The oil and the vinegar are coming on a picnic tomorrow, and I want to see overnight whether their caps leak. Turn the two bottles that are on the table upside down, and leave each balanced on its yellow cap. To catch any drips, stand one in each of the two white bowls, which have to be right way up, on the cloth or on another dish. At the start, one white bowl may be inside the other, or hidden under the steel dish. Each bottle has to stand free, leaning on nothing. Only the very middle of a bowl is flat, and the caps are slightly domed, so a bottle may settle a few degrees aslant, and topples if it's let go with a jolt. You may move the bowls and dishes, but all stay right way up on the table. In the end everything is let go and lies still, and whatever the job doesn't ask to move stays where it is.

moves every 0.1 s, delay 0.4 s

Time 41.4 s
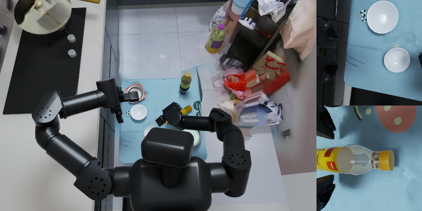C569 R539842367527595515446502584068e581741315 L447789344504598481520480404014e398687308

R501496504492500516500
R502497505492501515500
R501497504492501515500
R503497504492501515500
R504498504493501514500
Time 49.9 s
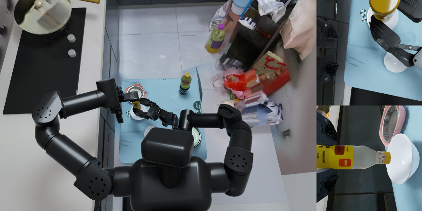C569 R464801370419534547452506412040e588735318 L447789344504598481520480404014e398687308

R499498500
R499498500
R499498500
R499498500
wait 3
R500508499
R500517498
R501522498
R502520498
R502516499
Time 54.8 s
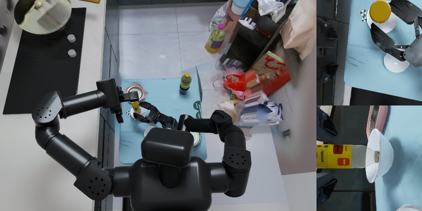C569 R464815369418534546453507412053e582742314 L447789344504598481520480404014e398687308

R527478488501501501500
R528477495502502503500
R529483508503505504506
R527487517504507505506
R525490519504507505505
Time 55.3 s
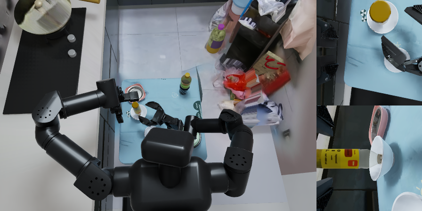C569 R474808365419533548452507413077e592739313 L447789344504598481520480404014e398687308

R528492521504507504500
R529491522505508504500
R530491522505508504500
R521496514503505502500
R522495513503505502500
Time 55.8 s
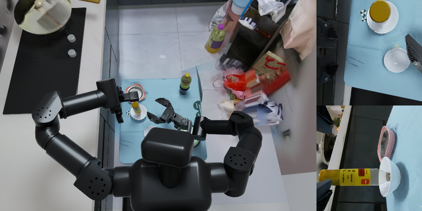C569 R488801372422524558443508419083e602736310 L447789344504598481520480404014e398687308

R527491514504506504500
R534492518505508503500e508505487
R523496512503506502500
R524495510503505503500
R530493510504506503500
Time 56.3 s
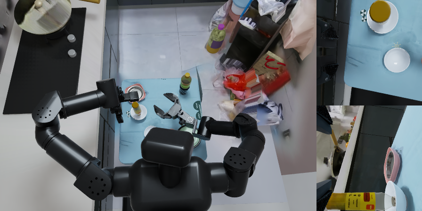C569 R501796381427514567433510426083e605737307 L447789344504598481520480404014e398687308

R538495512504508502500
R524496507502505501500
R524497506502505502500
R530496508503507503500
R537499509503509502500
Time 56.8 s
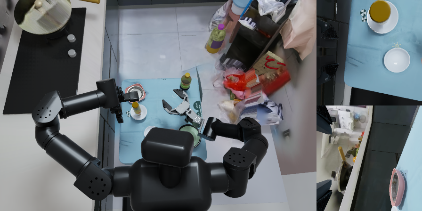C569 R515793388435507576425511435083e608738302 L447789344504598481520480404014e398687308

R526500505502506501500
R525504506501507502500
R530508508501509503500
R534511509501511503500
R520507505500507502500
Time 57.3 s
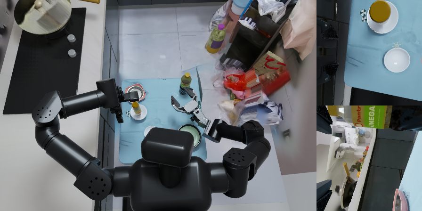C569 R529792392444501583418511444083e610739299 L447789344504598481520480404014e398687308

R514510505499506502500
R514512506499507503500
R515515505499508503500
R513512504499507502500
R511509503499505502500
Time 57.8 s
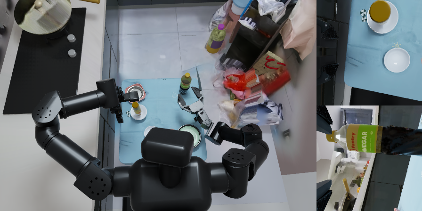C569 R540795396455499589411508455083e609742297 L447789344504598481520480404014e398687308

R507505502499503501500
R504505501499502501500
R504506502499503501500e495507494
R504507501499503502500e494508494
R505507501499503502500
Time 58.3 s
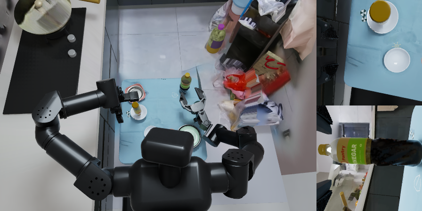C569 R546800398465499594406503465083e605747296 L447789344504598481520480404014e398687308

R505506502499503501500
R503505501
R502503500
R501502500
hold
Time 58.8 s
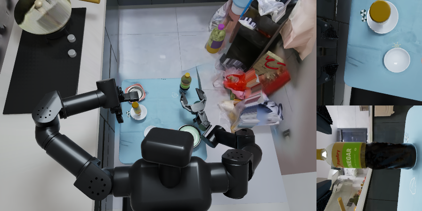C569 R548803399470500595405501470083e603749294 L447789344504598481520480404014e398687308

hold
hold
hold
R497499511
R494499523
